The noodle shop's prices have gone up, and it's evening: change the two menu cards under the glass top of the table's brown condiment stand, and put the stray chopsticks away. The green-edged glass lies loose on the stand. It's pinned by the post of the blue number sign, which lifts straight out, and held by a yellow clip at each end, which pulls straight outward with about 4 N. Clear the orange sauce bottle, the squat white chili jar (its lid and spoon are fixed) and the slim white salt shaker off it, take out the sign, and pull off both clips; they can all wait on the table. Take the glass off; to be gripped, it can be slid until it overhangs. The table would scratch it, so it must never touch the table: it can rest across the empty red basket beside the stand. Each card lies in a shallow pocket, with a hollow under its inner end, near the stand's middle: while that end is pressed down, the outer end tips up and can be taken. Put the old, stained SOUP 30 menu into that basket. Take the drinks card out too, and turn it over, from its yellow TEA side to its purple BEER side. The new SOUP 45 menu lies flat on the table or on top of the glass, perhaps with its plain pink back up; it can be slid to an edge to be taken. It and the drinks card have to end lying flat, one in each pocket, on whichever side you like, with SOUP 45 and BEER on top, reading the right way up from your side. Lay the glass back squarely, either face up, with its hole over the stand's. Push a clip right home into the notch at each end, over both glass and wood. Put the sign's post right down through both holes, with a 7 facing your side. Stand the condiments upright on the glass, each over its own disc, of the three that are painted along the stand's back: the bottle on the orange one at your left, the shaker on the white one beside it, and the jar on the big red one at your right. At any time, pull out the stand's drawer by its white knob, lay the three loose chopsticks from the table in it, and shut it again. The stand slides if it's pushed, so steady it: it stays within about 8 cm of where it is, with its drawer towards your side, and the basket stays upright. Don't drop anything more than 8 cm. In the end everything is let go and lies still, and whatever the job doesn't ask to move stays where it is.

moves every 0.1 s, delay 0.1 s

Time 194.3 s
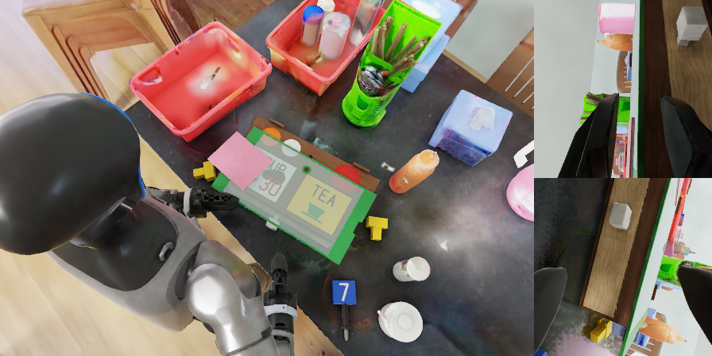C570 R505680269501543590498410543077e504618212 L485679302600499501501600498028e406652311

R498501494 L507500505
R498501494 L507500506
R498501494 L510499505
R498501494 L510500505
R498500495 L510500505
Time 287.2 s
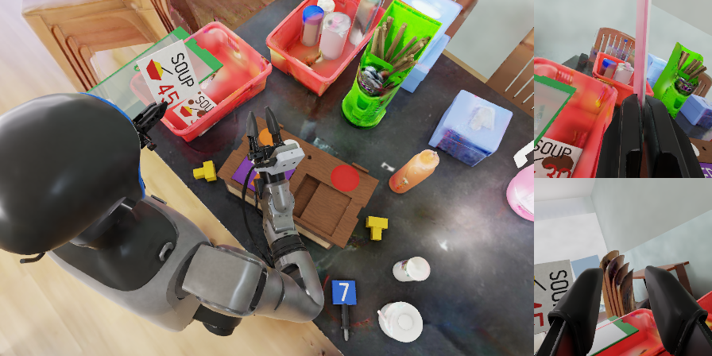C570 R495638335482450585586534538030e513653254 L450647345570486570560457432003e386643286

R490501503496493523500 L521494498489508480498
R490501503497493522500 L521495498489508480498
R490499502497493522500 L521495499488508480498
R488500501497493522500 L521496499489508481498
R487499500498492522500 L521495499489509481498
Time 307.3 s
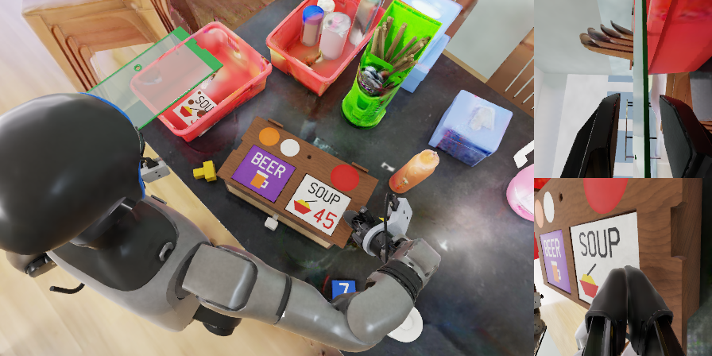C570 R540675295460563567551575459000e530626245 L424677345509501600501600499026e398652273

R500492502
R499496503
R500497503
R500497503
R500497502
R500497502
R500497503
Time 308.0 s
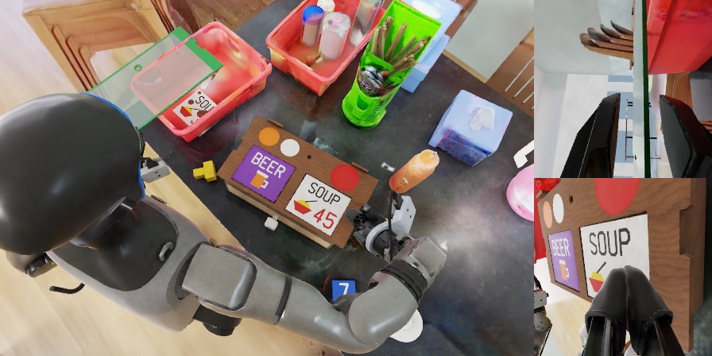C570 R540673295460563567550576459000e530625245 L424677345509501600501600499026e398652273

R501498503
R501498503
R501498502
hold
R501499501
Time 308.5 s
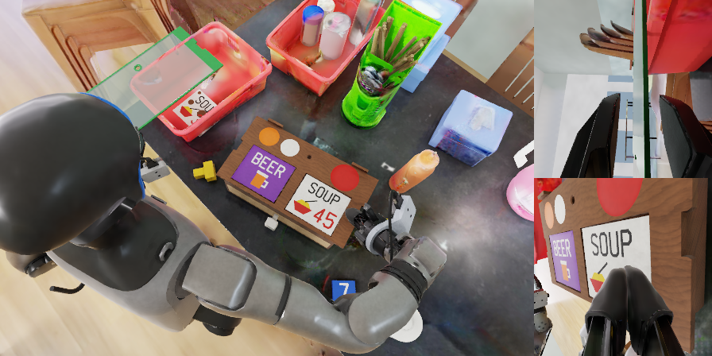C570 R540672295460562567550576459000e530625245 L424677345509501600501600499026e398652273

R501499501
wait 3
R501499501
hold
R501499502
R492495496504503498500 L500503506
R483492490507506497500 L501505513
R471484490514509498500 L500505515
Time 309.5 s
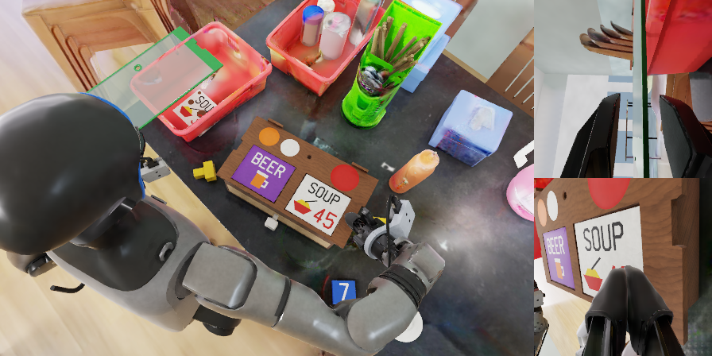C570 R538675291462565566550575456000e529625241 L425677346509500600500600500026e398652274

R471474499521510495500 L498504515
R481476504518508495500e470514463 L497503510
R483480503518508493500e464521468 L497503510
R477489492515509493500 L498502512
R480497487509507494500 L498501510
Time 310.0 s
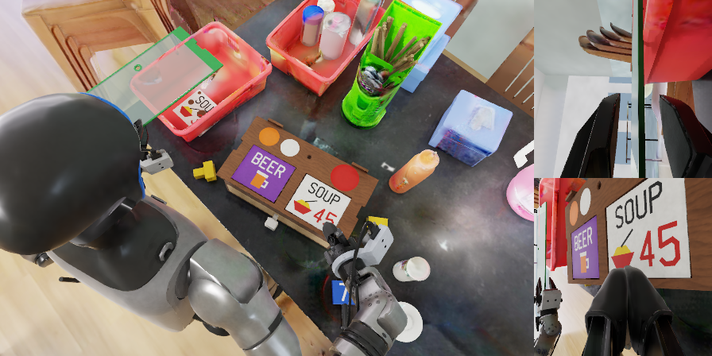C570 R527670287476550583546582465000e515628222 L426678351510500600500600500026e399654278

R481497490510507493500 L498502510
R476502485512508494500 L498502512
R478504485509507496500 L498501511
R479506488508505496500 L497501506499499501474
R479508488507505497500 L497501503499499501474
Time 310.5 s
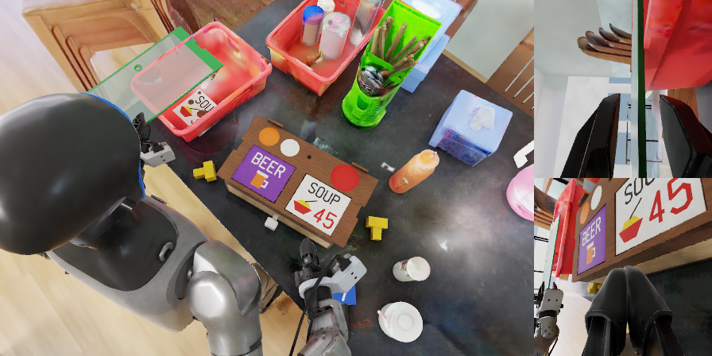C570 R517670281491537592547583471000e495632213 L426678355510501600500600499019e400655281

R478511486507507498500 L497500502500499500488
R481507490506504497500 L497502502
R484507491505503498500 L497502502
R486507491503503499500 L497502502
R488507492502503500500 L497502502
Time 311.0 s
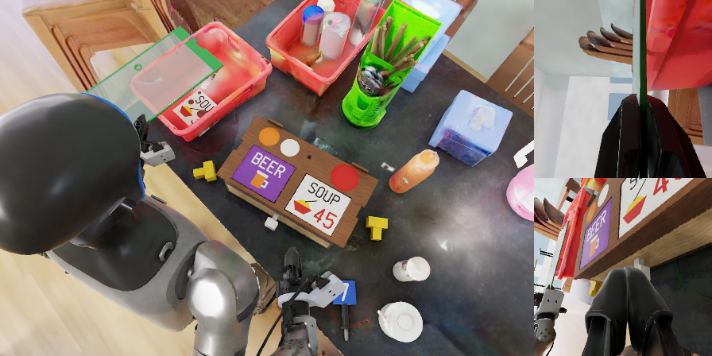C570 R511673277500528596548584476000e482633212 L426678356510500600500600500004e400655281

R489506493502502500500 L497502501
R490505494502502500500 L497502502
R490505494 L497502502
R489505494501502501500 L497502502
R490504494501502501500 L497502502
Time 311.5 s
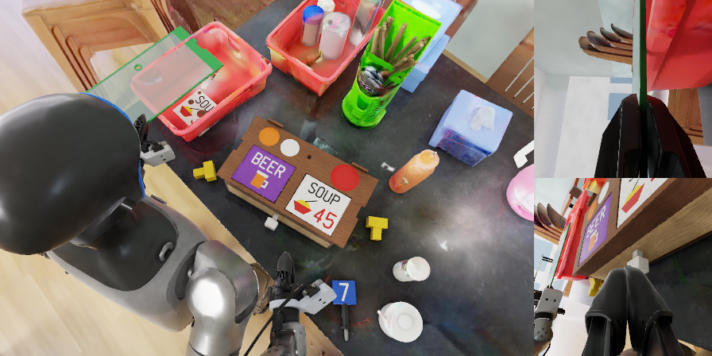C570 R508676275503524597549584477000e478634213 L426678356510500600500600500004e400655281

R493503496 L497502501
R495501497 L497502501
R495501498 L498502501
R495500498 L498502501
R495500498 L498501500
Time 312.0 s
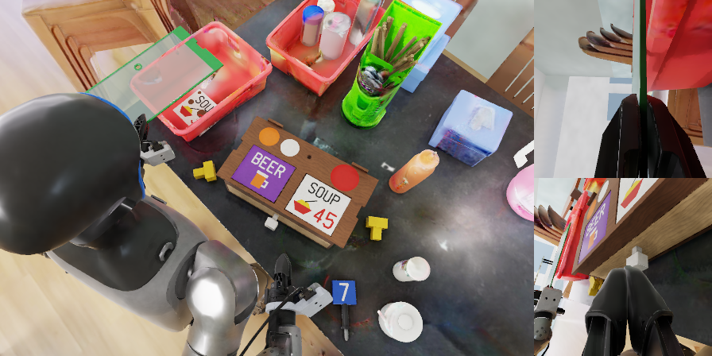C570 R507676274504523597549585478000e476634213 L426678356510500600500600500004e400655281

R495500498 L498501500
R495500498
R496500498
R497500500 L498501500
R498500500 L498501500
hold
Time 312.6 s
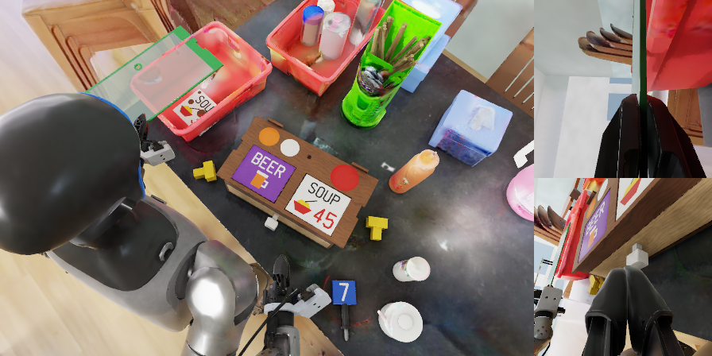C570 R506677273505523597548585477000e476634213 L426678356510500600500600500004e399655281

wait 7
L499491500
L500481500502500500497
L500472500504500500497
L501468500506500501497
L504463501508501500497
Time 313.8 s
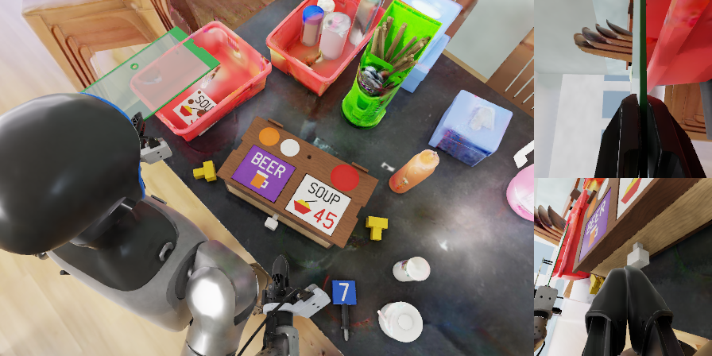C570 R506677273505523597548585477000e476633213 L424675356508504600500600496004e398654281

L506458502510502500497
L507465502510503499497
L506476501509502500497
L506484501507502500497
L505486501507502500497
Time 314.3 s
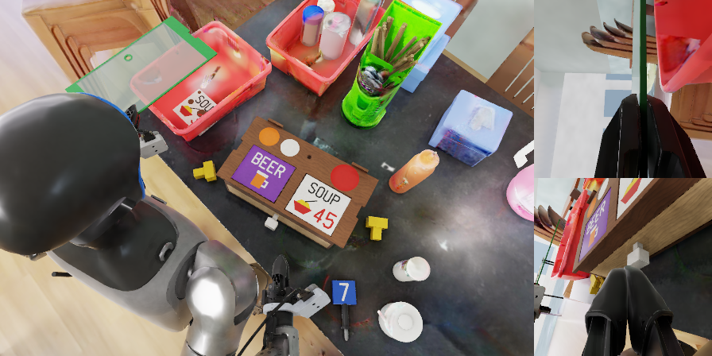C570 R506677273505523597548585477000e475633213 L424668356507503600500600497004e395652280

L506486501507503500497
L506485501508503500497
L506485501508502500497
L505485501508502500497
L505485501508502500497
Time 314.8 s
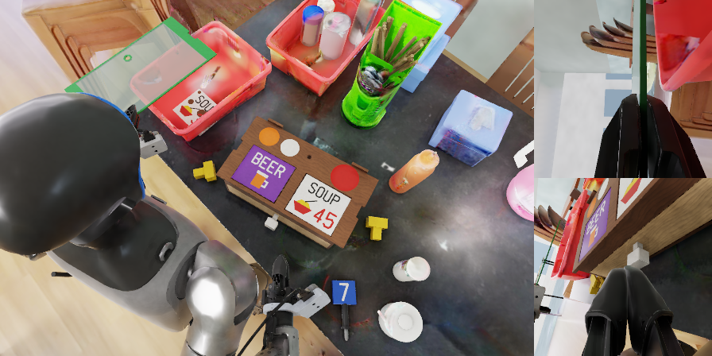C570 R506677273505523597548585477000e475633213 L424668356507503600500600497004e395651280

L506485501508502500497
L505485501508502500497
L505485501508502500497
L506485501508502500497
L509483495508508499497
L513480489508514499497
L520479484508520498497
L525479483507522497497
L529482482507524496497
L533486481507524496497
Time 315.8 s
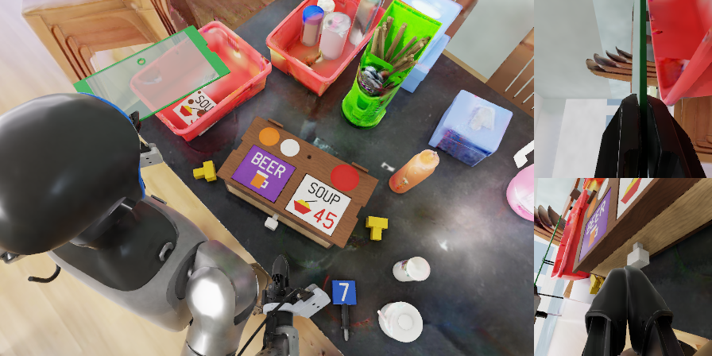C570 R506676273505523597548585477000e475633213 L428666350527503596498600498004e389646279

L537490480506524495497
L538492480505524496497
L540494478505525496497
L542494477506525496497
L531492483506517496497
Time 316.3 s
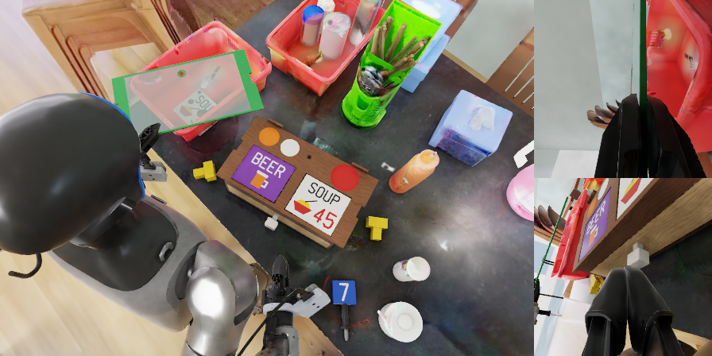C570 R506676273505523597548585477000e475633213 L442667342558502582500600498004e386643282

L530493482505516496497
L533493479505518496497
L531493481504517496497
L532494477504517497497
L534494476504517496497
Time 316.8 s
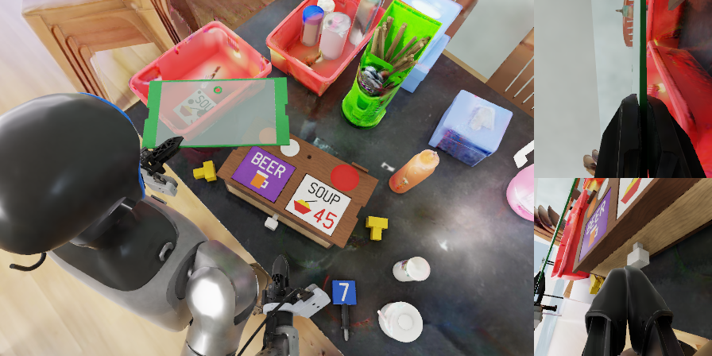C570 R506676273505523597548585477000e475633213 L454668334575501566500600499004e387645286

L534493476504517496497
L535492473503517495497
L535492472502517496497
L534490472503517495497
L534489469503517495497
